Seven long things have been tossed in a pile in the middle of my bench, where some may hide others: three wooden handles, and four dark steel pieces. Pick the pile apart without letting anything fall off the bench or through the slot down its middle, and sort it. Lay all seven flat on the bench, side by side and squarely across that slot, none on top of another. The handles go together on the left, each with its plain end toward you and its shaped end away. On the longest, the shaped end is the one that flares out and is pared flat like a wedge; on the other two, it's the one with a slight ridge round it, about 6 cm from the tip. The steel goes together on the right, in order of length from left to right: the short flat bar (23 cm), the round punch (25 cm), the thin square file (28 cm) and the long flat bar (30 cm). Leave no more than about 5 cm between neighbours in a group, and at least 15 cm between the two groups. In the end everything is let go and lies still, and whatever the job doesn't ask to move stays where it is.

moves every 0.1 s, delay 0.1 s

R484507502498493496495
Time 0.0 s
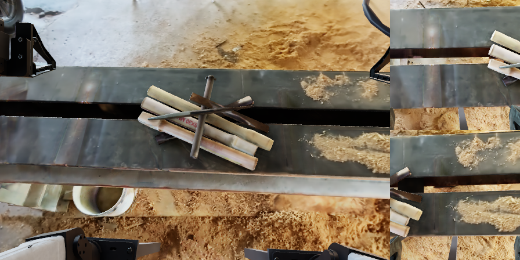C564 R576569305501589546600503493098 L429566313501588548600502494098

R468515505497487492495
R445526508495476486488
R435531510494471481491
R431531512495467478487
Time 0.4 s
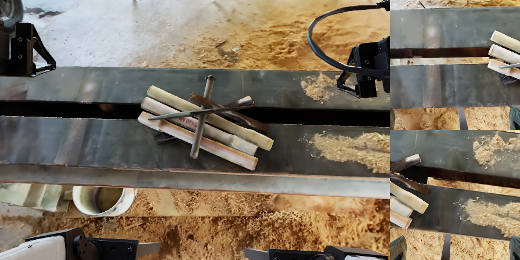C564 R566574307499591541600497509090 L429566313501588548600502494098

R432532515495466477491
R434537518494464476486
R433538518493461476491
R432537517493458477487
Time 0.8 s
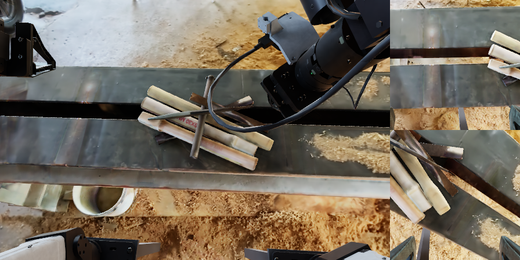C564 R539585310502594534585480550073 L429566313501588548600502494098

R430532518493456478491
R428528518493454481486
R427528517492452481491
R434533513490454483488
